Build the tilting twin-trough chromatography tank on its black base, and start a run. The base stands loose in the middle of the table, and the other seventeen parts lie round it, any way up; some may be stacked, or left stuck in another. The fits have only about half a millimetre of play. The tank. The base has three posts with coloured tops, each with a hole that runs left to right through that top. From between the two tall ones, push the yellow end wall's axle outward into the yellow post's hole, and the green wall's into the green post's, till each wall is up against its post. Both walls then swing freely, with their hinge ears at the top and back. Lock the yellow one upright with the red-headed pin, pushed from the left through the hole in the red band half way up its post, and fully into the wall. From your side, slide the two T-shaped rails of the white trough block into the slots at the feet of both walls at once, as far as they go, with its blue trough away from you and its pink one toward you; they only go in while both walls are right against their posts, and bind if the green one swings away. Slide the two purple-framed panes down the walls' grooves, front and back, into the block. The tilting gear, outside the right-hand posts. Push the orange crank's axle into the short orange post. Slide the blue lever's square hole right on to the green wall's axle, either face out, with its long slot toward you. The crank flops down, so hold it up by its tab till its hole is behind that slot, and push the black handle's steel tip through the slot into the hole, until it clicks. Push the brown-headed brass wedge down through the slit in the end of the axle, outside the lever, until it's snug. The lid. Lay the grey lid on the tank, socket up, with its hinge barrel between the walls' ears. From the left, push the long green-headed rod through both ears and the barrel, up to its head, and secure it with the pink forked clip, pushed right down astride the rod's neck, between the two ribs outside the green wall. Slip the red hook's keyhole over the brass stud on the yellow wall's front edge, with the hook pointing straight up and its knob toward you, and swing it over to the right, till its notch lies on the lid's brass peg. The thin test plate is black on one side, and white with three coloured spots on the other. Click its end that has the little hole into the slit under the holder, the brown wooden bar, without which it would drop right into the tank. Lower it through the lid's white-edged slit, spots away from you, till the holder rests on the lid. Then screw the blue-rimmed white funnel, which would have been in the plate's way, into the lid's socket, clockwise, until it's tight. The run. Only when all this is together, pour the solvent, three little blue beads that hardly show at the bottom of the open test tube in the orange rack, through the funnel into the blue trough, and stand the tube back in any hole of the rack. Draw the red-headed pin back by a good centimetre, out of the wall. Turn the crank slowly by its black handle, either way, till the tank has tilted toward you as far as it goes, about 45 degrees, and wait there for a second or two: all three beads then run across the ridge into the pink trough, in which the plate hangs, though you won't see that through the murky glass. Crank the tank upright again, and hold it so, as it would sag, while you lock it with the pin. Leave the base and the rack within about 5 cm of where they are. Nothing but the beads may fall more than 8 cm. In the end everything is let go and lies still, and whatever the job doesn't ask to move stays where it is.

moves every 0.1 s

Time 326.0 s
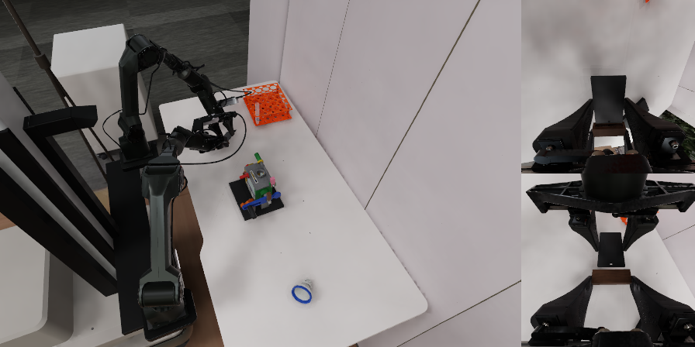C551 R464721466551570550586452480061 L469725480538587469587455479049

L497500498
L499501499
hold
hold
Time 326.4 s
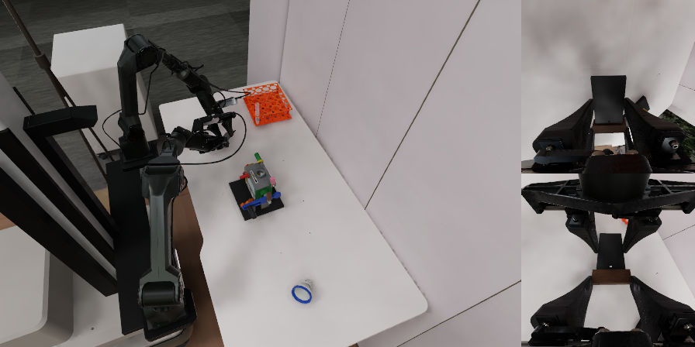C551 R464721466551570550586452480061 L468725478537587469587455479049

L500501502
L500501502
L500501502
hold
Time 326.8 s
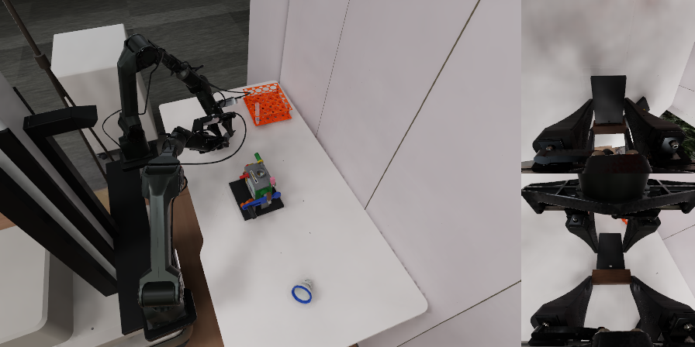C551 R464721466551570550586452480061 L468725479538587469587455479049

hold
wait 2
L500501500
L501502500
hold
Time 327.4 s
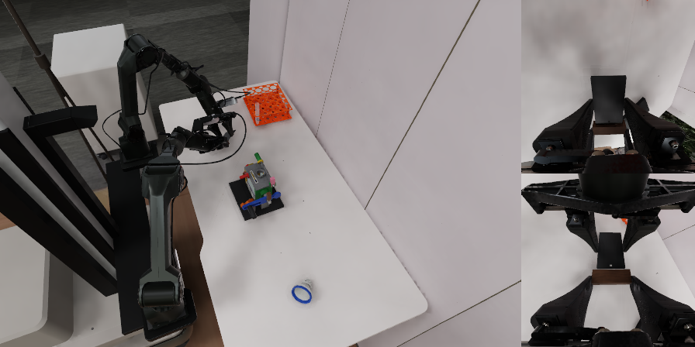C551 R464721466551570550586452480061 L468725479538587470587455480049

L500501500
L500501498
L500501497
L499500496
L498500495
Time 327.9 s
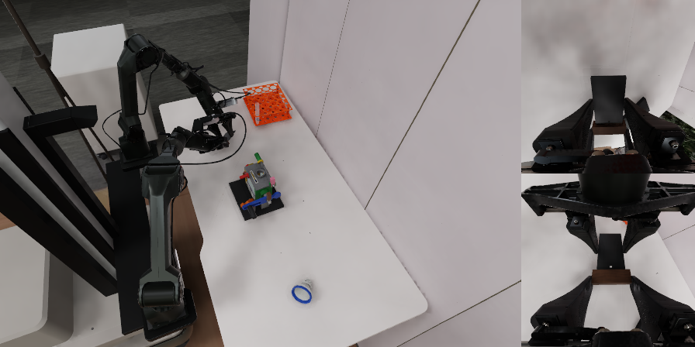C551 R464721466551570550586452480061 L468725478538587470587455479049

L499499496
L500499498
hold
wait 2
L499499496
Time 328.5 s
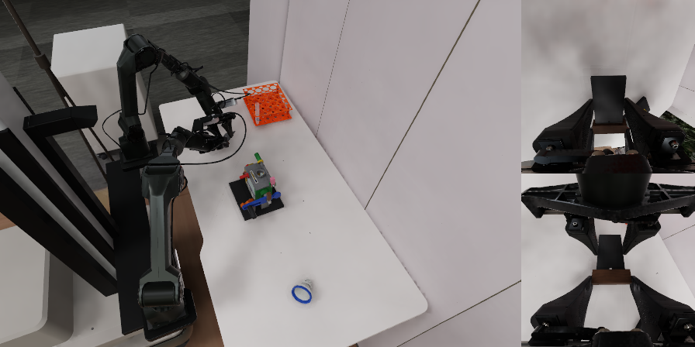C551 R464721466551570550586452480061 L468725478538588470587455479049

L498498494
L497498491500500499490
L497498489
L496498488
